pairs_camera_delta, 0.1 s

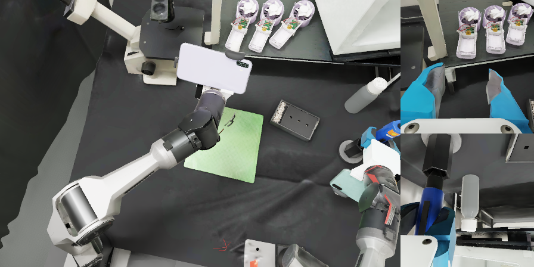R 479 8 769, 40 -39 83, -86 -48 19, 31. L 75 -200 785, 27 -64 72, 95 28 -11, 51. Camera 881, 0 -33 -94

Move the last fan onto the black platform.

R: position x=+1 y=+6 z=+17 rotation rx=-0.9 ry=-0.5 rz=+0.2 grip=-31 | L: position x=-3 y=+2 z=+5 rotation rx=-0.2 ry=-0.7 rz=-0.1 grip=-1
